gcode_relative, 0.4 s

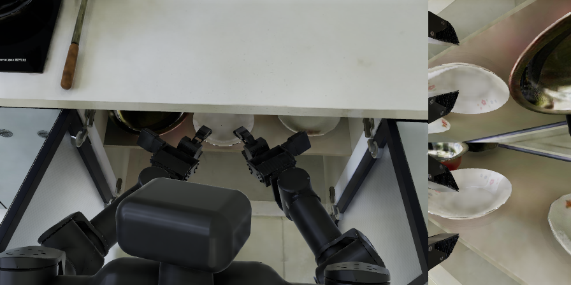R 602 -88 54, 68 32 -66, -54 -39 -75, 32. L 599 24 53, 70 -28 -66, 56 -37 74, 31. Camera -124 -40 1323, 49 2 -87, 5 -100 0

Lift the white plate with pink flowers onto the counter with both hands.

T1 G91 G1 X17.7 Y7.0 Z-18.3 A0.0 B0.0 C0.0 S30.4
T2 G91 G1 X18.6 Y-7.6 Z-17.4 A0.1 B0.0 C0.3 S30.2
